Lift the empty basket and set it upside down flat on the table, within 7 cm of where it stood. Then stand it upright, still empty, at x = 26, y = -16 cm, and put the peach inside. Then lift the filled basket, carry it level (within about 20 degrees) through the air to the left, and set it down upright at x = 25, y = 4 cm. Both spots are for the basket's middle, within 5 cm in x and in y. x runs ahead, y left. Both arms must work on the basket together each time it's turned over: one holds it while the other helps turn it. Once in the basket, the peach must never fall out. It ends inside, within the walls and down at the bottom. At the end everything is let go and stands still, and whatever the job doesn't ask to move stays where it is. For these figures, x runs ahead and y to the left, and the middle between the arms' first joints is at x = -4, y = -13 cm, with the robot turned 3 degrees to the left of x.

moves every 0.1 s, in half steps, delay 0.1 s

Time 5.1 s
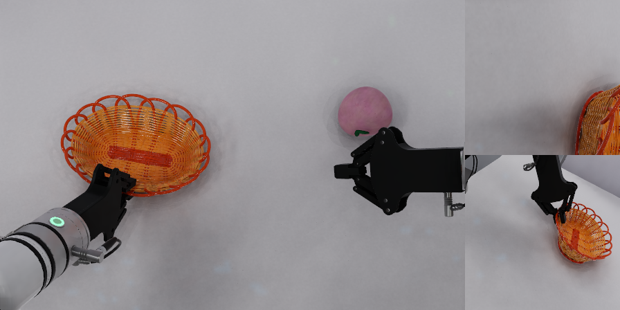C567 R527673319422559520492458590000e577600258 L468689320529573561514433573007e430617219

L500502498500500500494
L502472500499514502494
L504442499497528503494
L501446504499524502494
L515458503497526505494
L537454501495536505494e438482578
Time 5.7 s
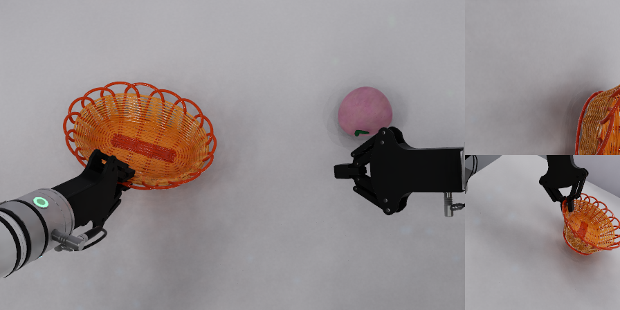C567 R527673319422559520492458590000e577600258 L470680320537575554526436572007e421615225

L554448512497540503494e448480594
L556458511497538505494
L539474507499524502494
L541476507499524502494
L550472505495532505494
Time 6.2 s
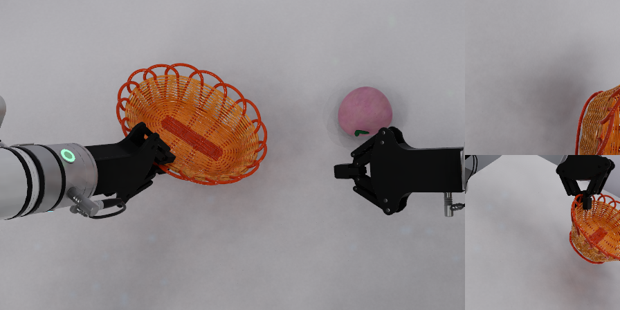C567 R527673319422559520492458590000e577600258 L482671321549578539547439564007e413611244

L543470508500524502494
L541472509499524502494
L550474505495532503494
L544470510500524500494
L515488505525544511494e505490521
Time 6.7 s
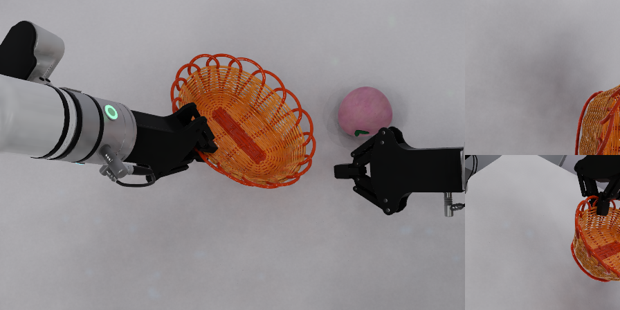C567 R527673319422559520492458590000e577600258 L494664322555580523563442551007e415605262

L500500500550574521494e490488511
L500498502557582524494
L499496504557582524494
L499496506556582522494
L499496504556582522494e486484510
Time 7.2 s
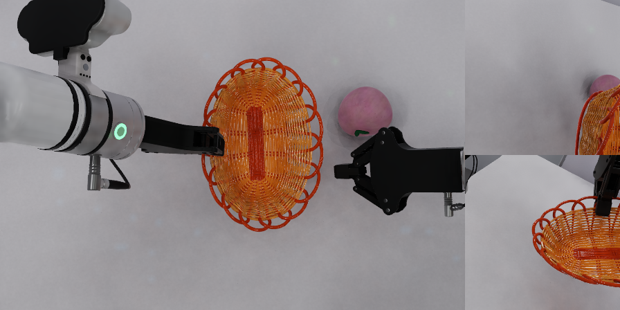C567 R527673319422559520492458590000e577600258 L495664322555581522582452470007e412601266

L497498505558580521494e489486507
L500498502556582522494
L499498502557582524494
L497496507559582523494
L499496504556582522494
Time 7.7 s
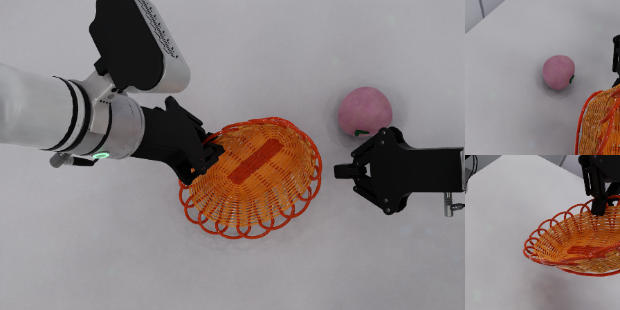C567 R527673319422559520492458590000e577600258 L495664322555581522532504405007e408595270

L499494506556582522494e494486508
R470502505 L497496507556578522494e495490505
R441506510 L500500500552576521494
R448504506 L500498500532548513494
R454504505 L499496506529540512494
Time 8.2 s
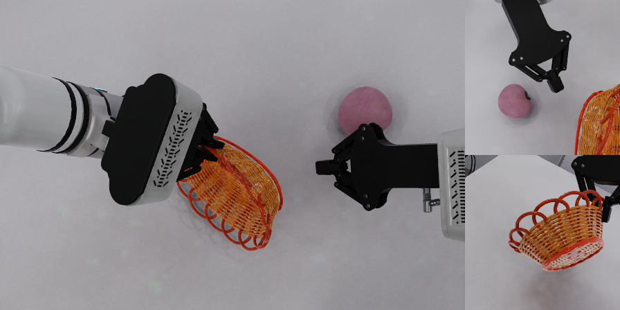C567 R520673320422559520492458590000e574602257 L495664322555581522459549423007e406590272

R451504511 L499500504538554514494
R447502509 L500498502536550512494
R468500505 L499496504518524508494
R474502504 L500496502516520507494
R474502504 L502498501520528508494e502502500
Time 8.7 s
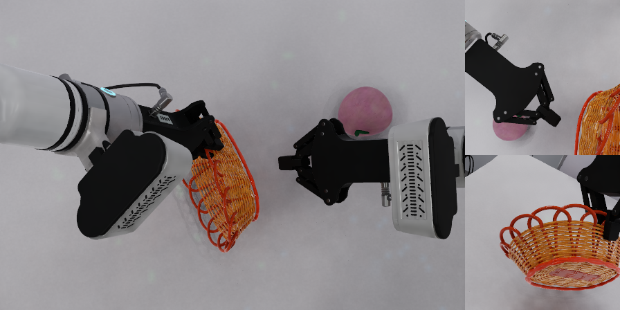C567 R511674322422559520492458590000e569603258 L494663322555581522431559458007e405587274

R472502503e498500500 L500500502516526507494e502502500
R478502503e500498502 L502500500512520505494
R486496510 L500500500511516504494
R489500507 L502498500511514504494
R484500504 L500498500509512502494
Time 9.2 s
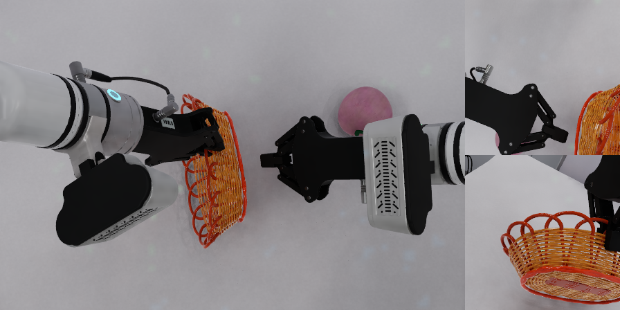C567 R506675322422559520492458590000e568603259 L495663322555581522421559481007e405586275

R484500502 L500498500509514504494
R484500502 L500500502509512504494
R488500501 L500500502507508503494
R494500499
hold
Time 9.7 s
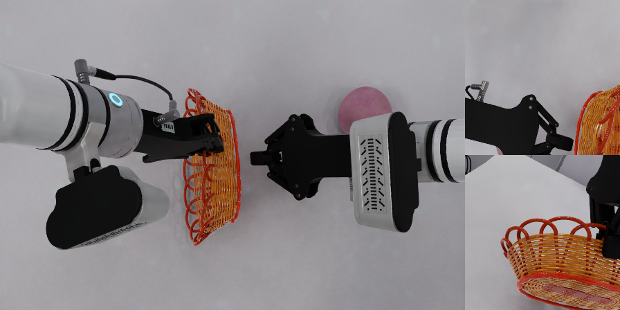C567 R504675323422559520492458590000e566603259 L494663322555581522419557492007e405586275

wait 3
R477494499505500503500 L502500501499502504494
R460490497512500505500 L502502501500500508494
R468490503510496500500 L500502510500494492494
R487492513508494492500 L499502513503490477494
R491486521510490491500 L498498517501482469494
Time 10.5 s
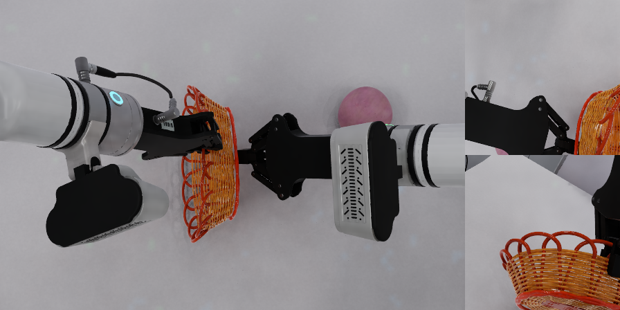C567 R499674323422558523491453588000e565605256 L494664323554581523418557493007e405586275

R490486517510490491500 L499500515501484469494
R489488515508492492500 L499502513503484469494
R487490513509490494500e504486518 L498504509502482467494
R484492510509490494500e504484518 L495508503502482467494
R484490510507492494500 L493506504502480467494
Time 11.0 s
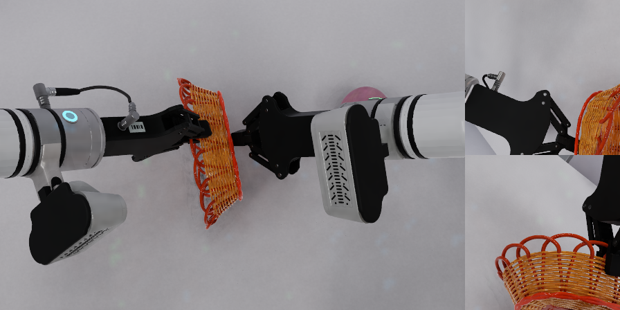C567 R498673329426564523479446582000e564602261 L491665328571561536438578489007e401597259

R481494507507492494500 L489510496500482467494
R479496505507492494500 L488514491500484467494
R479496497503494495500 L488516482502490467494
R480494494499498496500 L489514480502498467494
R476496493 L487512480499500478509
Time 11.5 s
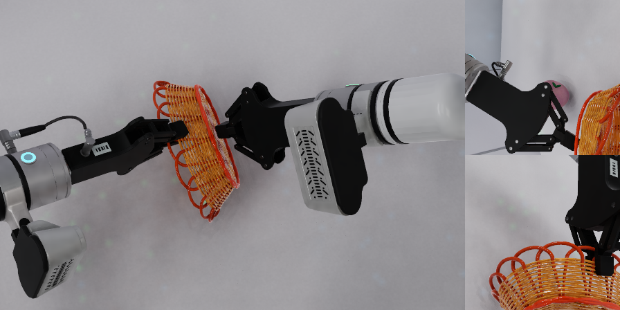C567 R494671330428566522472444578000e563600263 L485667328579538548462592489007e411610242

R473498490497500497500 L485514479496502493500
R473504488e502500500 L477518479498502499514
R470508487e502500500 L469524481
R476508495500502498500 L470522485
R476510495 L475514489500500498493
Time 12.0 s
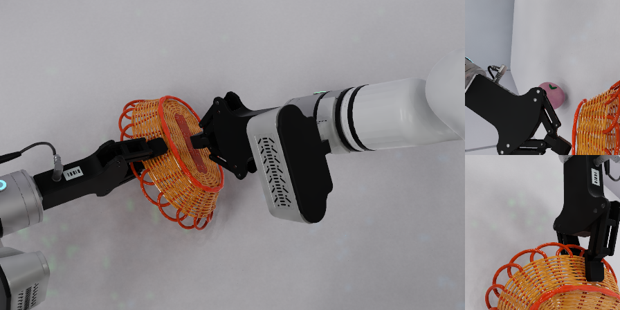C567 R487672327430568520471447579000e561601262 L478672324581534548468594489020e413612242

R475516491 L475514489497500505506
R477520491500502498500 L471520488495500512507
R480522492 L466528487495500514517
R480522492e493498504 L473528488496500509513
R482522494e495496505 L477530489496502507520
